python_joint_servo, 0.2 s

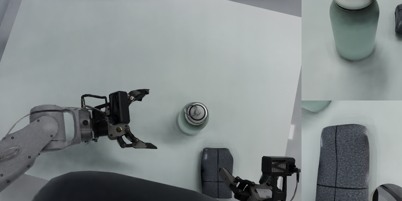R joints -27 0 -26 -135 -1 18 -15, 275 -206 88, 64 45 -62, 24 -89 -40, 120. L joints 88 -57 -60 -101 75 -36 7, 332 24 110, 37 -91 -17, -93 -37 0, 120. Camera 196 -2 990, 20 5 -98, 25 -97 0
right.servo_j([-0.464, 0.007, -0.446, -2.352, -0.016, 0.317, -0.261])
right.gripper.move(0.120)
left.servo_j([1.536, -0.995, -1.046, -1.765, 1.310, -0.620, 0.125])
left.gripper.move(0.120)

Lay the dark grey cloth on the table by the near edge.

finish()
